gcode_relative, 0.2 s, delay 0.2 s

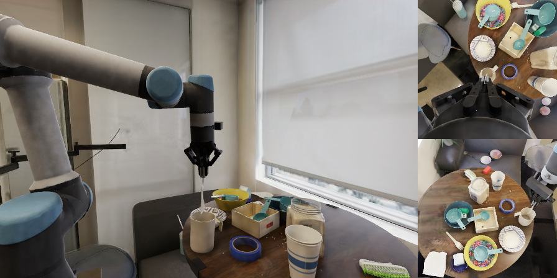R 436 48 249, 7 12 -99, 71 -70 -3, 3. Camera 161 -549 409, 44 89 -8, 90 -44 -1

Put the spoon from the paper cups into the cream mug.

G91 G1 X-0.5 Y0.4 Z-32.6 A0.0 B0.0 C0.0 S0.0
